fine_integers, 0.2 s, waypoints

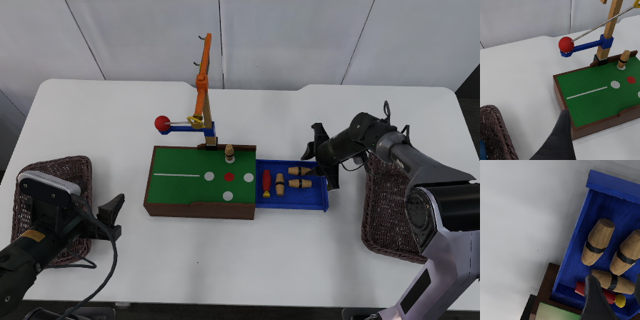R 382 -200 121, 15 36 -92, -96 -18 -22, 34. L 219 231 320, 80 -28 -53, -33 -95 0, 69. Camera -20 -15 884, 48 -1 -88, -1 -100 1
38188,-20007,12089,-21500,17189,1620,3379,21940,23133,31958,25764,-4315,14326,6950

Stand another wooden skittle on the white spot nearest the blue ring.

36545,-21140,11965,-19796,18954,3866,3350,21943,23122,31962,25763,-4339,14328,7034
